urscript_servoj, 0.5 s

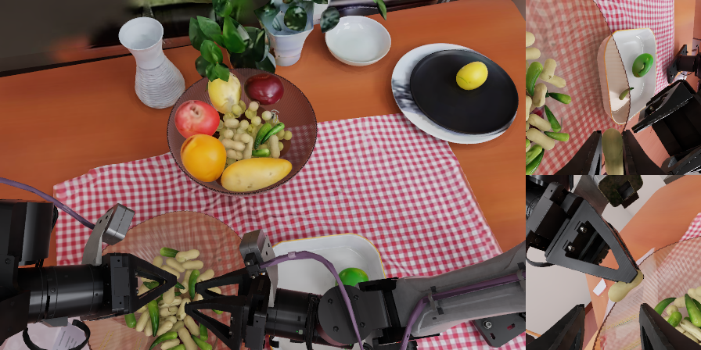R joints 71 111 47 62 17 47, 214 64 177, 59 80 -4, 54 -43 -72, 36. L joints -31 99 73 -43 47 -20, 257 100 170, -16 -75 -64, -28 -58 76, 13. Camera 117 25 698, 38 -19 -91, -45 -89 0
servoj([1.2356, 1.9330, 0.8118, 1.0828, 0.2984, 0.8139]) # right
rq_move(152) # right
servoj([-0.5487, 1.7244, 1.2709, -0.7450, 0.8155, -0.3432]) # left
rq_move(217) # left

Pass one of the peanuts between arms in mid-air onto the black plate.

servoj([1.2894, 1.9236, 0.8659, 0.9515, 0.4497, 1.2748]) # right
rq_move(154) # right
rq_move(231) # left
